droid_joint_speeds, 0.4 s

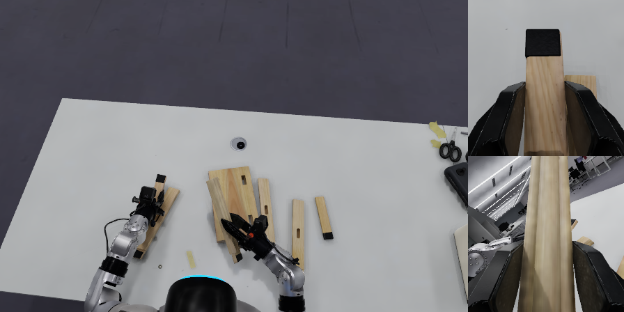R joints 1 -11 -1 -23 54 43 29, 282 -16 147, 57 81 13, 68 -38 -63, 34. L joints -16 45 -15 -3 -47 35 9, 388 208 57, 87 -12 -47, -16 -99 -5, 28. Camera -30 -50 1043, 49 3 -87, 6 -100 0

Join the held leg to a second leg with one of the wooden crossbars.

[0.00, 0.00, 0.00, 0.00, 0.00, 0.00, 0.00, 1.00, 0.45, 0.11, -0.11, -0.13, 0.43, -0.85, -0.47, 1.00]
